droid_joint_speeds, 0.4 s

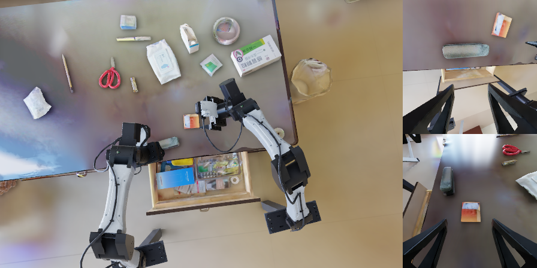R joints 16 129 101 -37 -44 -55, 462 -60 85, 10 75 -65, 99 -15 -2, 80. L joints -17 112 98 -70 18 -18, 361 143 130, -1 -32 -95, 0 -95 32, 59. Camera 248 -3 1233, 13 -3 -99, -25 -97 0

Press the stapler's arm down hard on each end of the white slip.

done
